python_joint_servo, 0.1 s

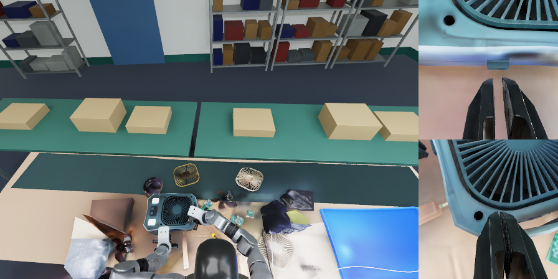R joints -65 -4 46 27 22 49 28, 310 125 63, 20 66 -72, 96 -27 1, 0. L joints -29 90 -79 -27 -90 -18 33, 243 242 33, 70 4 -72, 7 -100 1, 7. Camera -61 10 1081, 67 3 -74, 2 -100 -2
right.servo_j([-1.139, -0.069, 0.802, 0.467, 0.386, 0.849, 0.493])
right.gripper.move(0.000)
left.servo_j([-0.515, 1.575, -1.373, -0.464, -1.577, -0.308, 0.584])
left.gripper.move(0.007)

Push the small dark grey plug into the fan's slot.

right.servo_j([-1.128, -0.071, 0.812, 0.471, 0.386, 0.867, 0.491])
left.servo_j([-0.529, 1.568, -1.368, -0.452, -1.589, -0.292, 0.579])
left.gripper.move(0.006)
